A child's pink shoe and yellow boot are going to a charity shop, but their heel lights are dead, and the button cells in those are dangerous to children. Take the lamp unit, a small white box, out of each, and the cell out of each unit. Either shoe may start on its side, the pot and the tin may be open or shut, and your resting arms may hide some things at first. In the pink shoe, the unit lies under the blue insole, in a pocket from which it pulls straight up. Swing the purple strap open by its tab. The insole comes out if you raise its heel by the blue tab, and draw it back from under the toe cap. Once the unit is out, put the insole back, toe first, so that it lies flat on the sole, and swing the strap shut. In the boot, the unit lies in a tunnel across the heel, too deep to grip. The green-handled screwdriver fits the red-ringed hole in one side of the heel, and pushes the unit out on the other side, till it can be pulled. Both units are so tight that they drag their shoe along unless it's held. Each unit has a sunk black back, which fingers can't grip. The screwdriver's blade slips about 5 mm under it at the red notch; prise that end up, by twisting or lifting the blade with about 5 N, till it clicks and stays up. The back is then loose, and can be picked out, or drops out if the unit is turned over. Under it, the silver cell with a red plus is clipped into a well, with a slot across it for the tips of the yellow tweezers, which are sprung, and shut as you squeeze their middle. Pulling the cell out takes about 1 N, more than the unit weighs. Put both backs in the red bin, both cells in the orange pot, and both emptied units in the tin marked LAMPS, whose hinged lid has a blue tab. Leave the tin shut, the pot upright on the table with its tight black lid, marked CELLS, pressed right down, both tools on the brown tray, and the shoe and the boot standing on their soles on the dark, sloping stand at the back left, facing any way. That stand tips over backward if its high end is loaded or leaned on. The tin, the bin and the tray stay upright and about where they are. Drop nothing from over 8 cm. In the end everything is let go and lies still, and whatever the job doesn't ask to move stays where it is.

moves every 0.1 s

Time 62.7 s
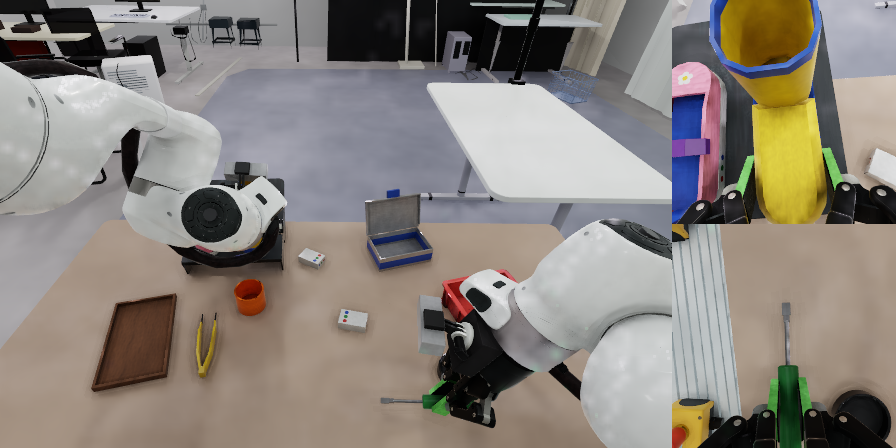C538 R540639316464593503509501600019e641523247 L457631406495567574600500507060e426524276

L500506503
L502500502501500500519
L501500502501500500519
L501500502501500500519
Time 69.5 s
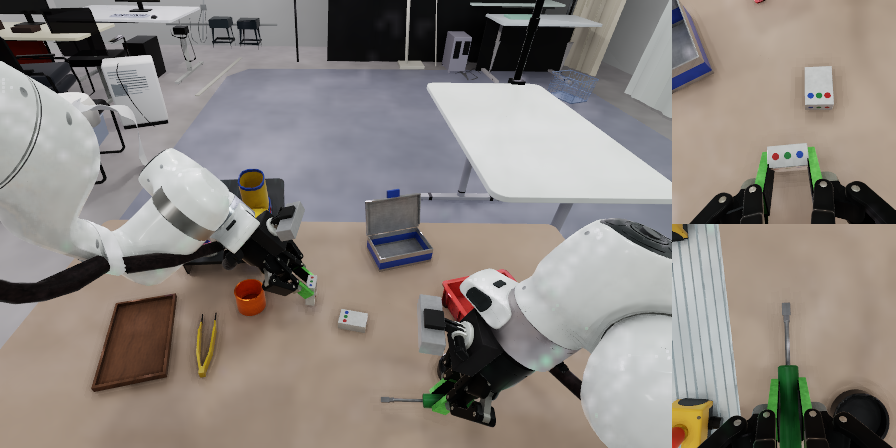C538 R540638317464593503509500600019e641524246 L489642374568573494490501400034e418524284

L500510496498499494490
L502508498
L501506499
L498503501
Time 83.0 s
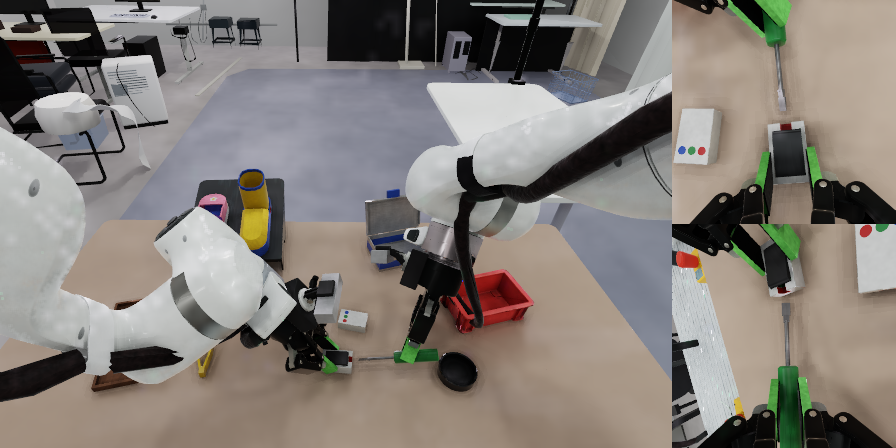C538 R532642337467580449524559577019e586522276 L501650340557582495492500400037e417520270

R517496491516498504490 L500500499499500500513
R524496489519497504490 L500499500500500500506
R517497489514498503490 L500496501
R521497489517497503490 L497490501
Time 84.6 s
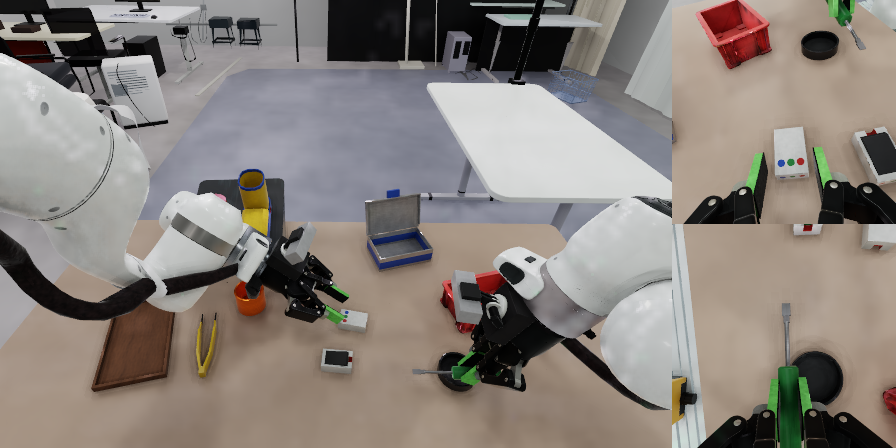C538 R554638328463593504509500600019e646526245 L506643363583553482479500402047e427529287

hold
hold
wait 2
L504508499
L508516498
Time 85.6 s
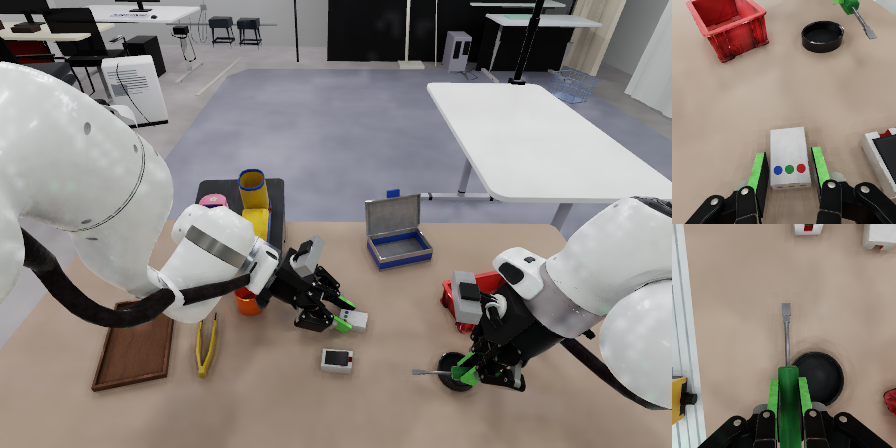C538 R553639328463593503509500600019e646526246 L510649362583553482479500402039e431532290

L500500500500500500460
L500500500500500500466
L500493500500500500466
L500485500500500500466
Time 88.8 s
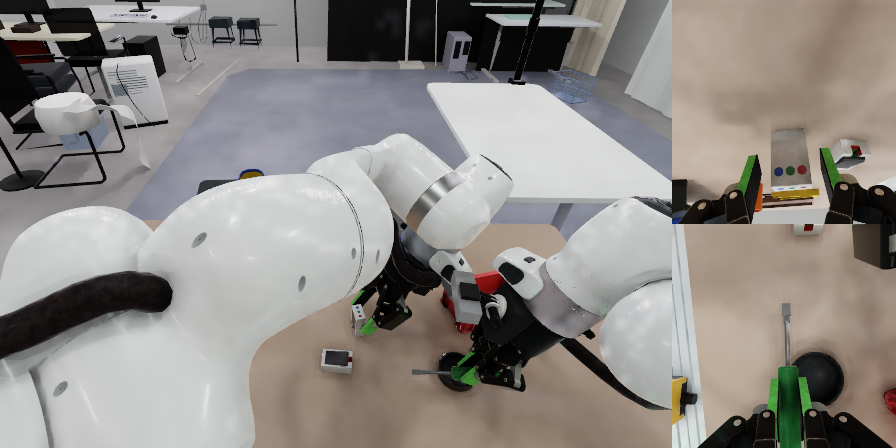C538 R553639328463593503509500600019e646526246 L513645359448585489521500402058e466559286

hold
L502491500
L504482501
L504479501504495498500
L502483502507490496500
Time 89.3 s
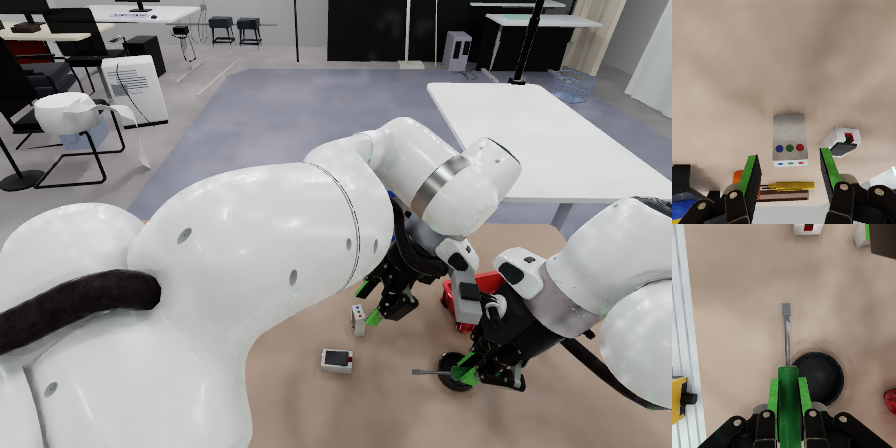C538 R553639328463593503509500600019e646526246 L515639359451586490526503404058e464557285

L499491499512479491500
L498495499517470488500
L495497497517466485500
L495497496516464485500
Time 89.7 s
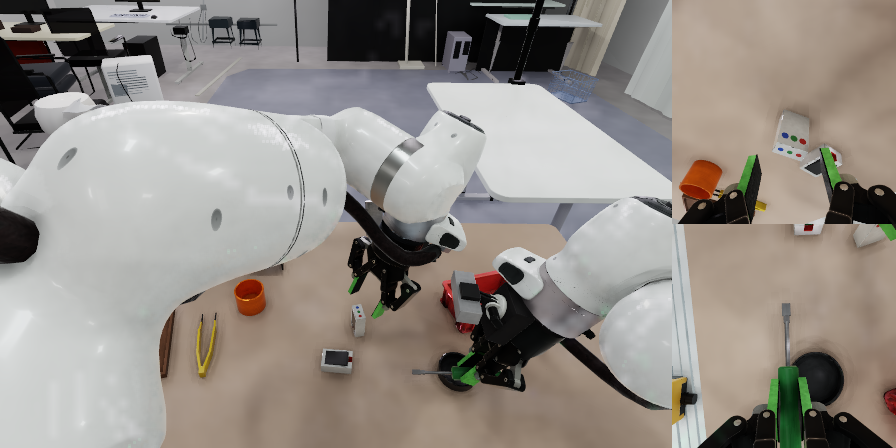C538 R553639328463593503509500600019e646526246 L515635359472596493569515429058e455542278

L496499497513463484500
L497500498511463483500
L497501498508462482500
L496501497506462482500
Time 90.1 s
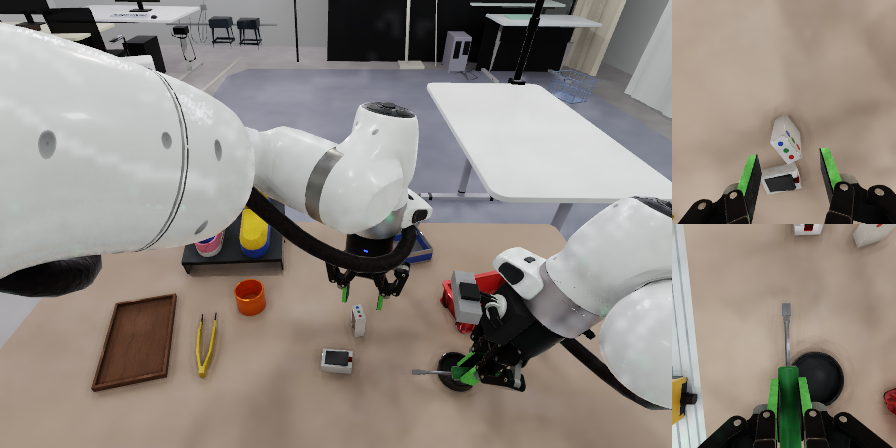C538 R553639328463593503509500600019e646526246 L514634359497600498597503474058e443530272

L496501498503462482500e464480495
L497501498500462481500e465483498
L497501498497463480500
L497502498495463480500
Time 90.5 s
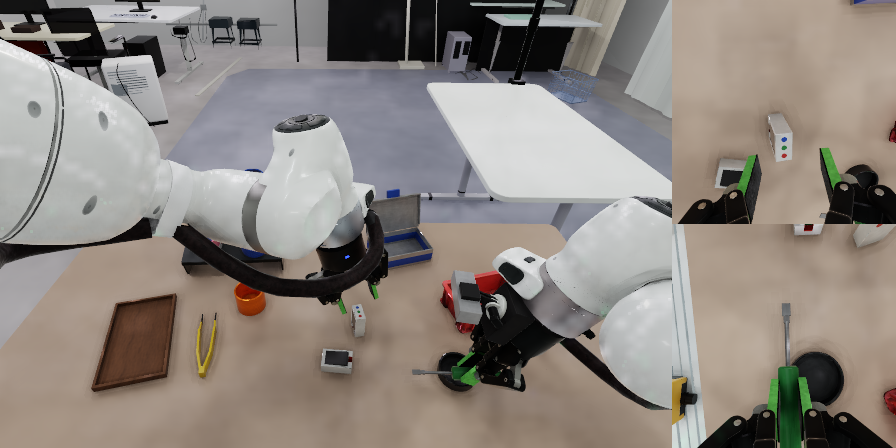C538 R553639328463593503509500600019e646526246 L512634359528596505588472540058e428523270

L499502498492464479500
L499501498490465478500
L498503499487467477500
L498505499485468477500
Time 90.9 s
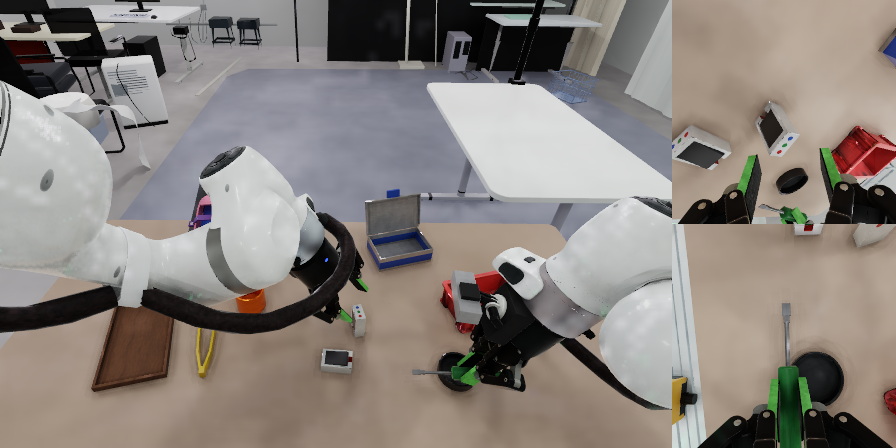C538 R553639328463593503509500600019e646526246 L511635358554584510542463583058e421521270

L499507500483470477500
L499508500482471477500
L499509500480475477500
L499509500480478477500
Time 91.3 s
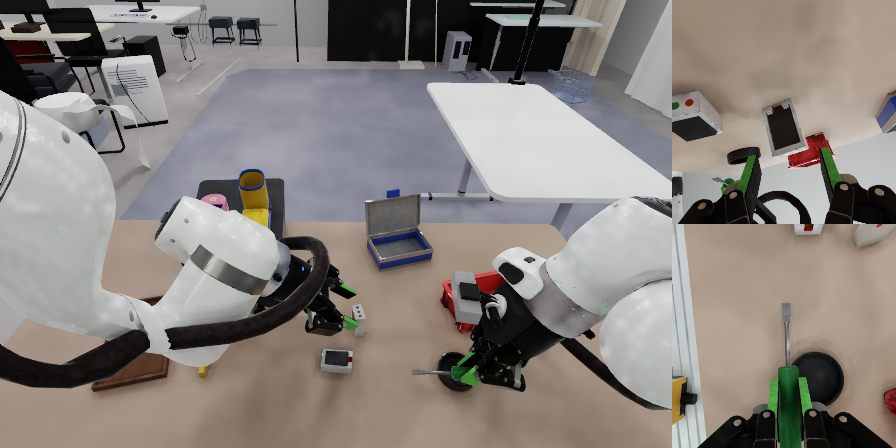C538 R553639328463593503509500600019e646526246 L511638358574566515492487599058e421521271

L499506501485485484500
L499504501492491490500
L501500501496496496500
L500501501
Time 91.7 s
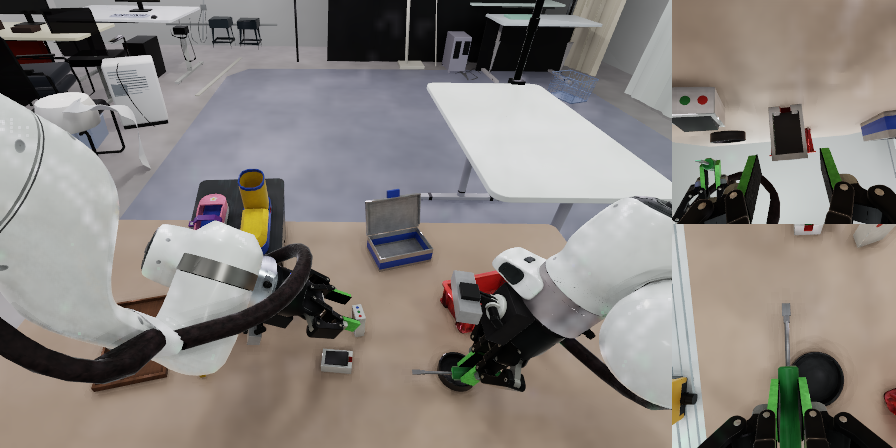C538 R553639328463593503509500600019e646526246 L510639358580558517479500598058e422522272

hold
hold
hold
L503506501
L506512501
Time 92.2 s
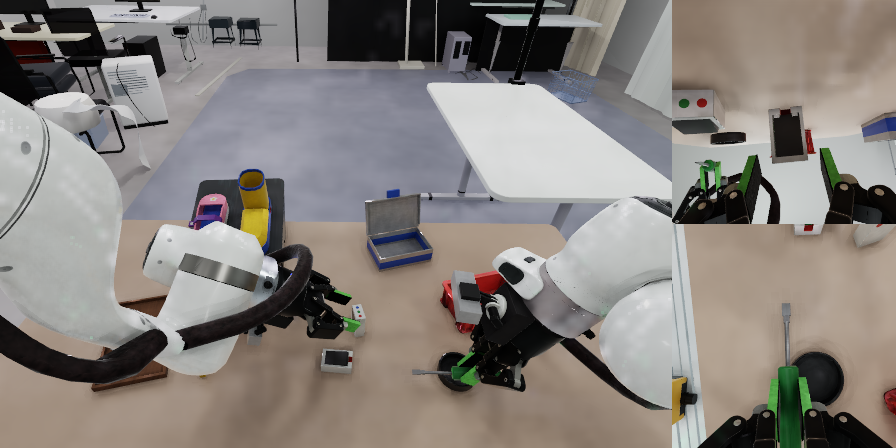C538 R553639328463593503509500600019e646526246 L511641358580558517479500598058e424522272

L507513502
L506510502
L503503502501500499460
L501501501501500500460
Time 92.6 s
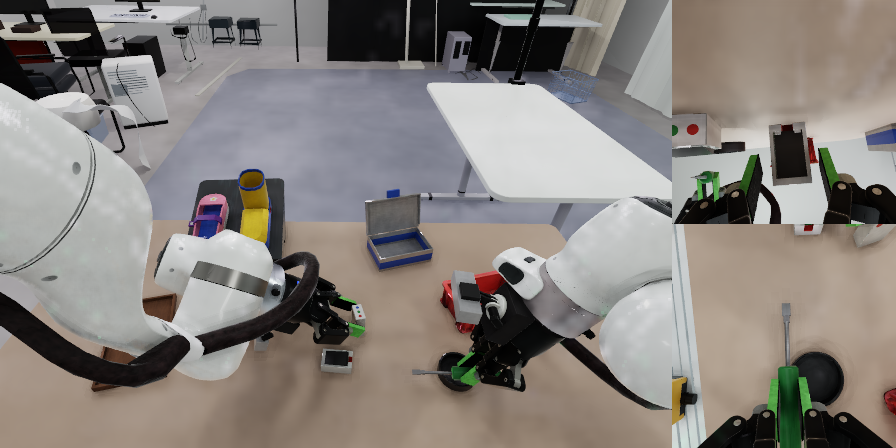C538 R553639328463593503509500600019e646526246 L513644358580558517480500598050e428524273

L500500501500500500460
L500500500500500500460
L500492500501500500466
L499484500501501500466
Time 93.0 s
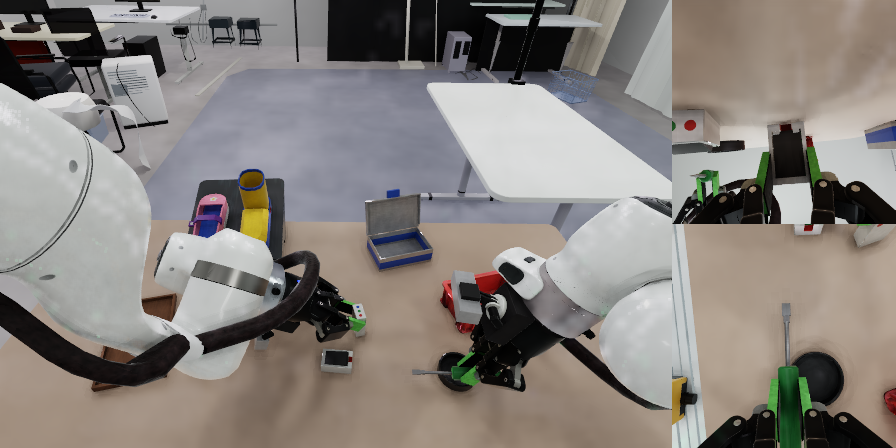C538 R553639328463593503509500600019e646526246 L513642358580558517480499598034e427523273

L498480500506505503466
L497484500511509505490
L497491500521518508490
L496495501529526510490
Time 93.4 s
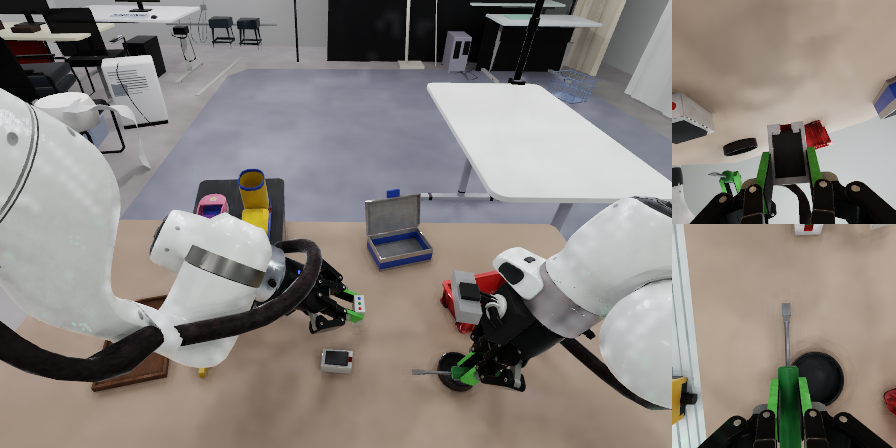C538 R553639328463593503509500600019e646526246 L512637358578561515503473596034e422521271

L494498503532529511490
L494499502533530511490
L495499501532531511490
L495499501532532510490
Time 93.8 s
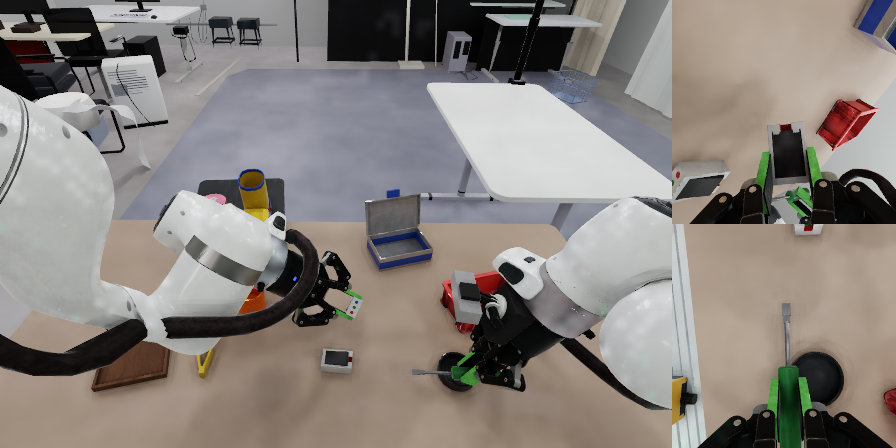C538 R553639328463593503509500600019e646526246 L510637359573567511550436559034e421521271

L494499502531533509490
L494500502531534509490
L495499502530535508490
L495499502529535507490
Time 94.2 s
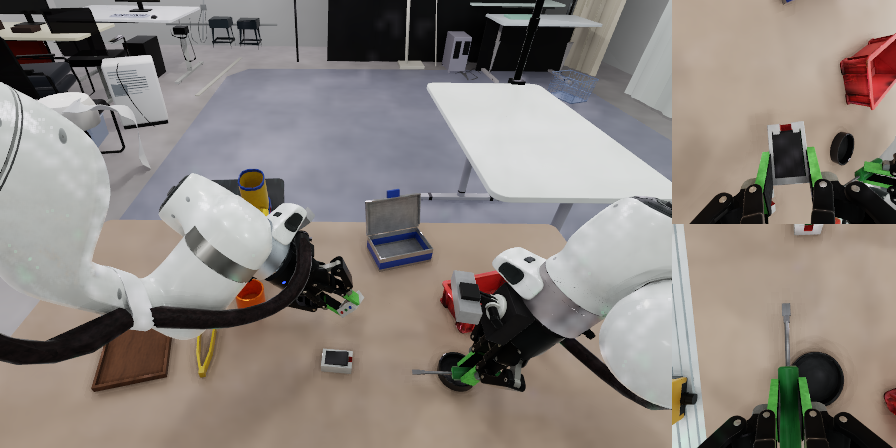C538 R553639328463593503509500600019e645525247 L508637360569573506573432491034e421521271

R498500504498500500490 L494501502529536507490
R495501508495501500490 L494502502528537507490
R487503520488502499490 L495505502527537506490
R481504528483503499490 L494507503527537505490
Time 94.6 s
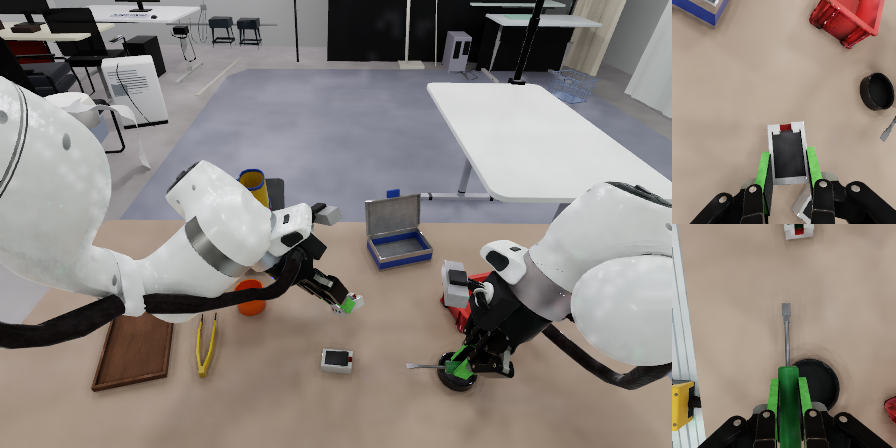C538 R550640333463593493512512598019e639523256 L506638360563578501554457427034e422522272

R477503536480503498490e447486562 L495512503526537504490
R477503536479504498490e430489553 L496515502525538504490
R483507530479504498490 L496517503522535503490
R487502524488501499490 L498509502510517501490e503503508
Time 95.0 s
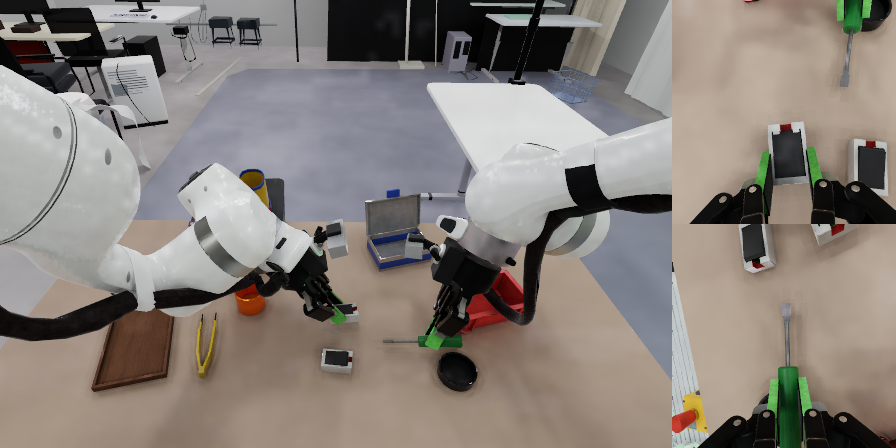C538 R542641346465588469518539590019e608519275 L504644361558581497510489401034e427523274

R492498520493501498490 L498509502510517501490e501503508
R489502515490502499490 L498504502509514501490
R486504524485502499490 L499508501504506500490
R478506529482503497490e432547545 L501510500504506500490
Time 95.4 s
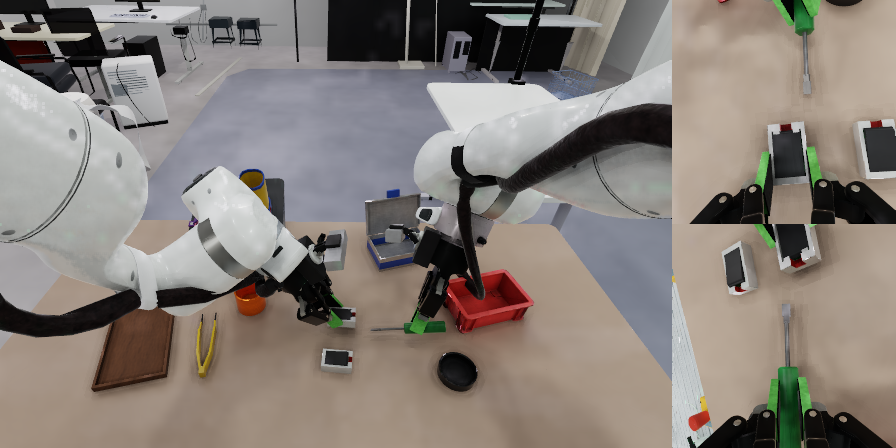C538 R537643354467583455523553582019e571528278 L503648361557582495493499400034e428524276

R485500524487502498490e472532539 L500511501502504500490
R493494516492502500490 L501509502
R497497504496501500490 L501503502
R498503501
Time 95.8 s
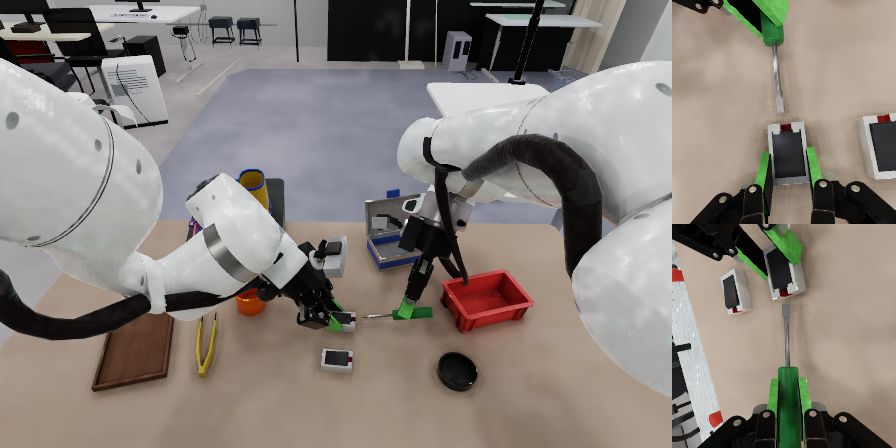C538 R534642359466578447524561575019e564536288 L503650362557582495491500400034e430526277

R500503500
hold
hold
hold
